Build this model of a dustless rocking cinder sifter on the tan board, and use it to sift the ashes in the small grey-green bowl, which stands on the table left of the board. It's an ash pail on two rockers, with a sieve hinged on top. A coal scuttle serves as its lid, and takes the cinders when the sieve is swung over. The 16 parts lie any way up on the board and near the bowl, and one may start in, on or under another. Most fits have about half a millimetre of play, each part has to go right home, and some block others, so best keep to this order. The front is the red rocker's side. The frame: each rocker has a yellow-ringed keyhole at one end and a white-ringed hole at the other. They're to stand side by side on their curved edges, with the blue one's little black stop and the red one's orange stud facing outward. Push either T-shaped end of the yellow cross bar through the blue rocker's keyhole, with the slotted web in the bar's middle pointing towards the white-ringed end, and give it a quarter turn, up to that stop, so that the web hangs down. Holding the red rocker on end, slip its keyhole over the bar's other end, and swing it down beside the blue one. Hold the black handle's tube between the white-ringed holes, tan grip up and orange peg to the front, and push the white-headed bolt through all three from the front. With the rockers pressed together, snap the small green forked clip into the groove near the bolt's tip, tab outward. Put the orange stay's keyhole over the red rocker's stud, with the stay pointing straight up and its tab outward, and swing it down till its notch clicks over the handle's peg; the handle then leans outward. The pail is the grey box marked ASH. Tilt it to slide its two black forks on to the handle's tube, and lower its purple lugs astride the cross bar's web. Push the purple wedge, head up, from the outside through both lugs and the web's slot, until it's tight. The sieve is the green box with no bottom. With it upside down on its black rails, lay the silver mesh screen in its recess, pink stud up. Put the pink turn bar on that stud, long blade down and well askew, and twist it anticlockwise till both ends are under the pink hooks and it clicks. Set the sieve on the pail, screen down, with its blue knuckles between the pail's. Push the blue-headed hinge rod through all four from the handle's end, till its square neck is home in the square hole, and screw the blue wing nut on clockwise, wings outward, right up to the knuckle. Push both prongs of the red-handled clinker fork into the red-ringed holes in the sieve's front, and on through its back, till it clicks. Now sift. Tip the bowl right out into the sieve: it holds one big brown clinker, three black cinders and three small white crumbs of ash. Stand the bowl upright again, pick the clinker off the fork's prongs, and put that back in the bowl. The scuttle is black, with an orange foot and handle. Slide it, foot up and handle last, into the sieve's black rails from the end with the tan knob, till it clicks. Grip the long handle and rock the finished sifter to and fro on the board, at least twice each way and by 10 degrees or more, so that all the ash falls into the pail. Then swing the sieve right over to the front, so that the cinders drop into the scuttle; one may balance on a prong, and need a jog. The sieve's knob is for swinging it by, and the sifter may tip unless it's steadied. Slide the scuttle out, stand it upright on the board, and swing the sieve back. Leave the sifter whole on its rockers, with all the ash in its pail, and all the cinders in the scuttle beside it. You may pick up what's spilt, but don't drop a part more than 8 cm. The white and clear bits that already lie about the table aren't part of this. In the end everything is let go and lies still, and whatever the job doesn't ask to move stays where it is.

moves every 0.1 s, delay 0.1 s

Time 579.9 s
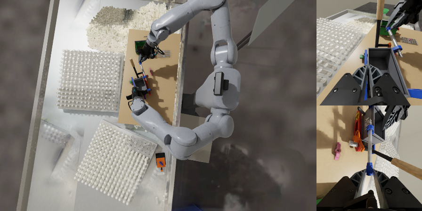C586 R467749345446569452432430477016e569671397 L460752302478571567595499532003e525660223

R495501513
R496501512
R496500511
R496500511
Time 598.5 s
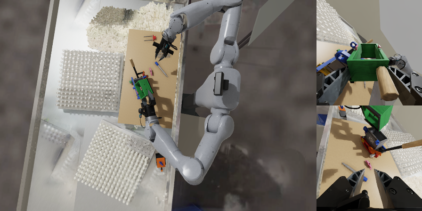C586 R498744347460577451409472530023e595682405 L480733291480514597552418522070e539678186

R523533543532487479500e462454482
R521531539529488481500
R520527536527489483500
R515519526520492487500
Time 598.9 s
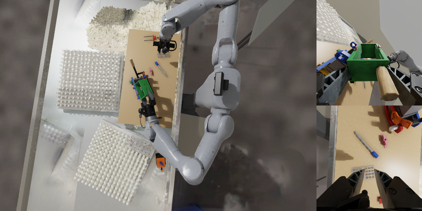C586 R506756363489598483401490505023e583669399 L480733291480514597552418522070e539678186

R510513519514494491500
R505506511507497495500
R502502504503500498500
hold
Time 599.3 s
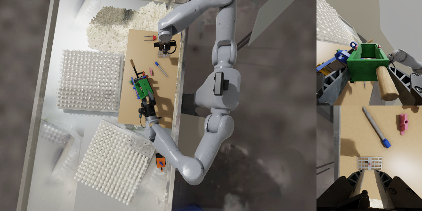C586 R510760369501600498400501496023e575662394 L480733291480514597552418522070e539678186

hold
hold
hold
L504490500499502504490
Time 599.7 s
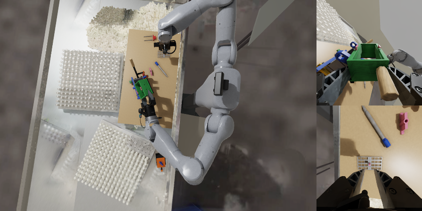C586 R510760369501600499400501497023e575662394 L480733291480514597552418522070e539678186

L508479501498504508490
L516472500497508517490
L523470499496512524490
L528485499496514529490
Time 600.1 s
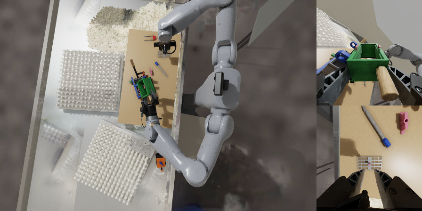C586 R510760369501600499400501497023e575662394 L485725291487515598568429520070e543675184

L530501500496515531490
L531528500496515529490
L529543500496515528490e491514500
L527557499495513522490e485517503
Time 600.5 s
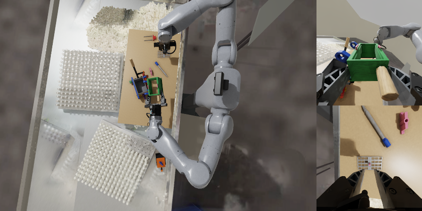C586 R510760369501600499400501497023e575662394 L497729291501518598595469505070e544675183

L521557500497510519490
L516554500497507514490
L513549499497505509490
L508537499498503505490
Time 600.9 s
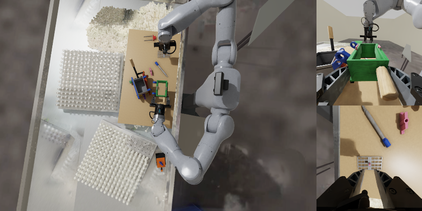C586 R510760369501600499400501497023e575662394 L505750291509524597600496492070e538681186

L506528499498502503490
L503515499
L501506499e500506499
L500503499e501505498
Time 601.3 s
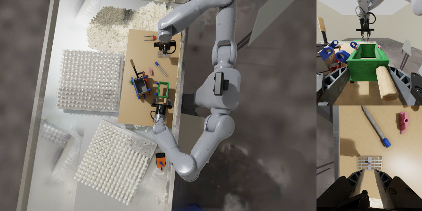C586 R510760369501600499400501497023e575662394 L507758291510526596599501489070e534684188

L500502499
L500502499
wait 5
R500512500
R501523500
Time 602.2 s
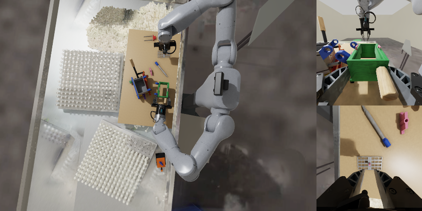C586 R510761369500600499400500497023e574662394 L507759291510526596599500489070e534685188

R503527500
R503526500
R502520500
R501514500
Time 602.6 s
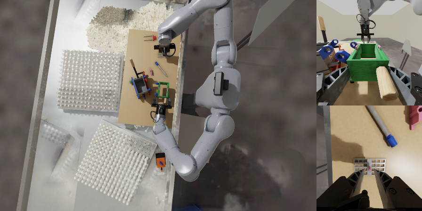C586 R510770369501600499400501497023e571665394 L507759291510526596599500489070e534685188

R500506501
R499502501
hold
hold
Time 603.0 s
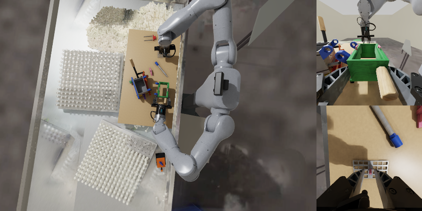C586 R511773369501600499400501497023e570666395 L507759291510526596599500489070e534685188

R499499501
R499499501
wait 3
R499500501501499500477
R499500501501499500477
R500500500500500500490
R500500500500500500495
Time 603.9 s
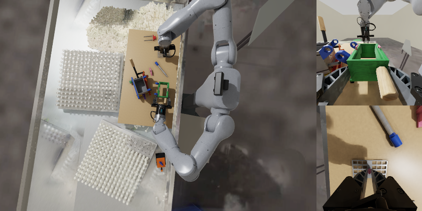C586 R510772369501600500400501497006e570666395 L507759291510526596599500489070e534685188

R500500500500500500495
R500500500500500500495
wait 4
R499491499
R499482498
R491469489500493502495
R484462480501487504495
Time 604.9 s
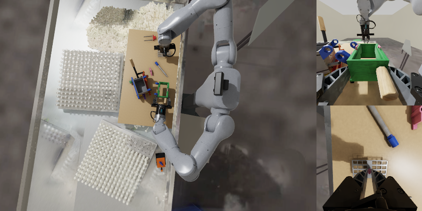C586 R510768369501600500400501495006e571664394 L507759291510526596599500489070e534685188

R478459467501480506495
R477460458501476506495
R480463451502473505495
R482465449503472505495
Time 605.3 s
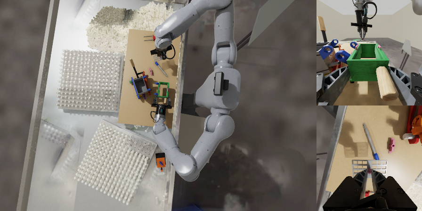C586 R502752355494600499406494467007e569657388 L507759291510526596599500489070e534685188

R488471445504471504495
R493475443504470504495
R501481440505468502495
R505484439505468502495
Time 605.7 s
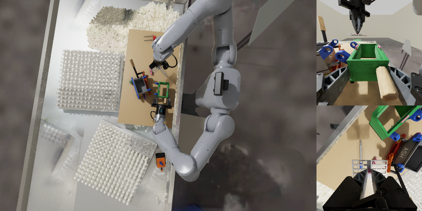C586 R498740332488599500428491431007e562650377 L507759291510526596599500489070e534685188

R511491439506468502495
R516496439506467501495
R521503446506470500495
R521507454506474500495e492490464
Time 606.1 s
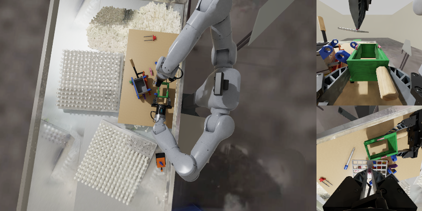C586 R502737309485599501465495406007e557645364 L507759291510526596599500489070e534685188

R518508468505481500495e495492472
R513507479504487500495
R507504489502493500495
R504502496501497499495
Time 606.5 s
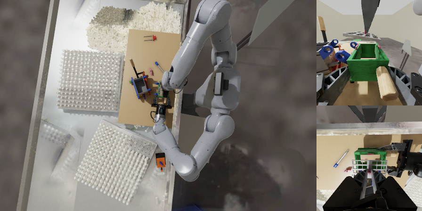C586 R507739297484599502487500401007e554643355 L507759291510526596599500489070e534685188

R502501500
hold
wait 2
R501504500
R501508500500500501495
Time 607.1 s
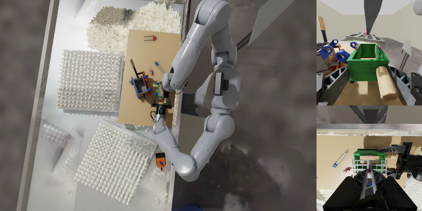C586 R508739296485599503490501401007e554643354 L507759291510526596599500489070e534685188

R501510501
R503510502
R502506501
R501503501
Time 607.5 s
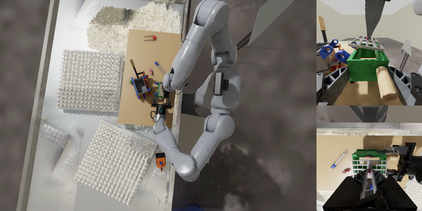C586 R508742296484599502490501401007e553643354 L507759291510526596599500489070e534685188

hold
hold
R500504501
R500507501499500501495
R502506501
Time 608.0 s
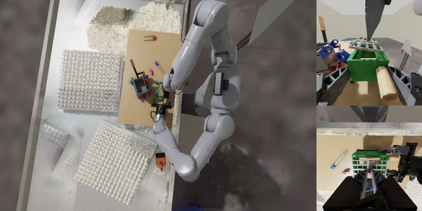C586 R508743296484599502490501401007e553643354 L507759291510526596599500489070e534685188

R504504501
R503503500500500498495
R502502500500500495495
R501503500499500492495
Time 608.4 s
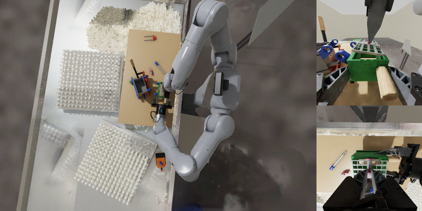C586 R509745296485599502490500401007e552644354 L507759291510526596599500489070e534685188

R501503500499500491495
R500504500499500491495
R500504500499500492495
R500505500500500495495
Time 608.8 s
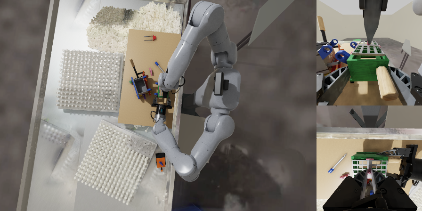C586 R509745296496600500490500400007e549646354 L507759291510526596599500489070e534685188

R499505500
R500505500
R500504500
R500503500
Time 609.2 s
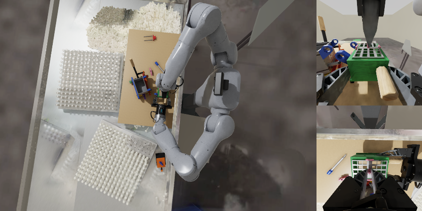C586 R509747296499600500490500400007e547648354 L507759291510526596599500489070e534685188

R500502501
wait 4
R501501500500500500519
R501501500500500500519
R500500500500500500514
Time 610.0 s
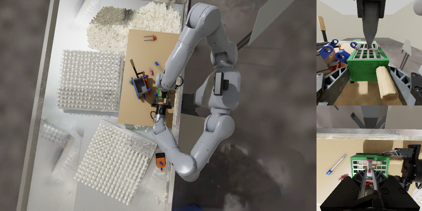C586 R509748296499600500490500400016e547648354 L507759291510526596599500490070e534685188

hold
hold
hold
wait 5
R500489501500500500537
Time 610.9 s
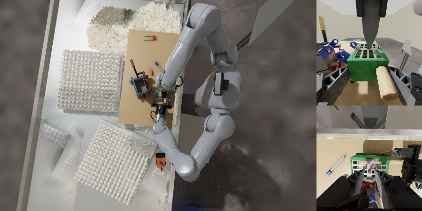C586 R509748296499600500490500400024e547648354 L507759291510526596599500490070e534685188

R499477502500500501537
R481476514498498507523
R465481528497495512505
R459495544497492513500
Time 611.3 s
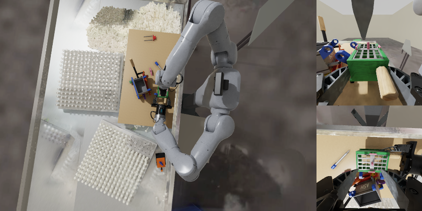C586 R504741301493600500494500400060e550647358 L507759291510526596599500490070e534685188

R460506551498490513500
R472523555499489509500e509521543
R481533555499487506500e509527544
R495540548500488502500
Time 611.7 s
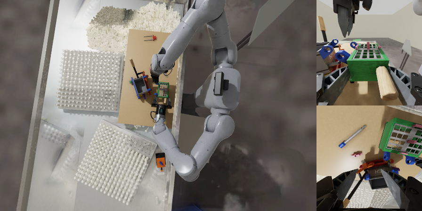C586 R488745321475597497512500401060e554653373 L507759291510526596599500490070e534685188

R504542540500490499500
R508535525499493498500
R508526516499496498500
R505513507
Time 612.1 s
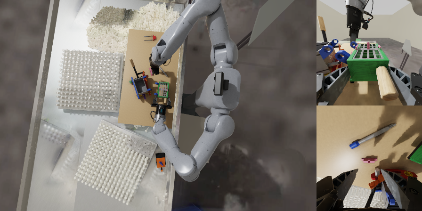C586 R487759336474596494525501403060e556663385 L507759291510526596599500490070e534685188

R504505501e501499500
R502501499e500496498
hold
hold
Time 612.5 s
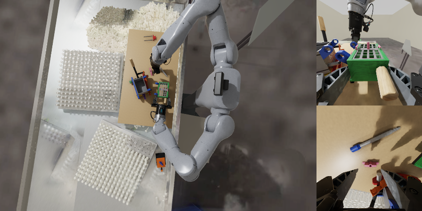C586 R488761337476597494526500403060e556664386 L507759291510526596599500490070e534685188

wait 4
R496511498
R493522496500502500500
R494527497
R495525498
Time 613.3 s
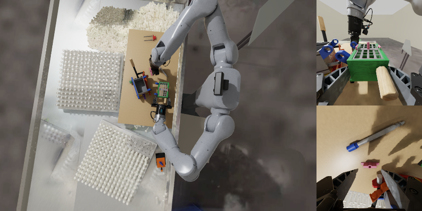C586 R487766336475597494525500403060e553666385 L507759291510526596599500490070e534685188

R496519498
R497514499
R498507500
R499502500
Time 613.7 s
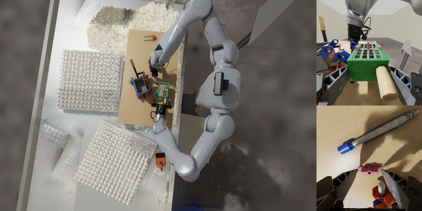C586 R485773335475597494525500403060e549668383 L507759291510526596599500490070e534685188

hold
hold
R499500500500501500460
R499500500500501500460
